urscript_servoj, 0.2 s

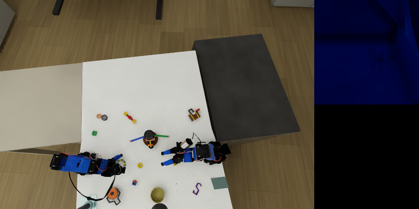R joints 14 27 74 -89 63, 1 -66 61, 3 98 -20, 86 -12 -49, 47. L joints 7 -58 84 34 92, -29 155 29, -12 -49 -86, 97 -25 0, 65. Camera -25 -43 894, 33 -1 -94, -8 -100 -1
servoj([0.2443, 0.4707, 1.2875, -1.5471, 1.0997]) # right
rq_move(151) # right
servoj([0.1198, -1.0073, 1.4579, 0.5867, 1.6071]) # left
rq_move(110) # left

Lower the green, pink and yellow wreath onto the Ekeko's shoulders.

rq_move(149) # right
servoj([0.1189, -0.9515, 1.4893, 0.5054, 1.6209]) # left
rq_move(107) # left
